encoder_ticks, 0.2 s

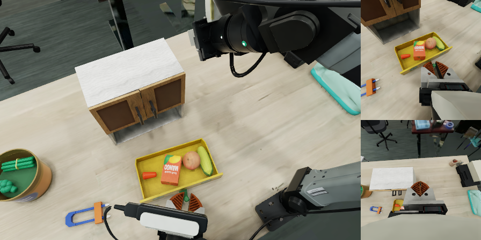R joints 24 82 95 -59 21 20, 372 -154 326, 74 -5 -67, -7 -100 0, 0. L joints -85 68 8 16 -36 -31, 132 6 32, 64 -52 -57, -63 -78 0, 14. Camera 66 58 659, 41 -21 -89, -46 -89 0
2324,2977,3133,1372,2286,2276,0,1083,2819,2134,2224,1640,1695,14

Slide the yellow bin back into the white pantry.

2324,2977,3133,1372,2286,2276,0,1113,2804,2148,2207,1664,1726,0
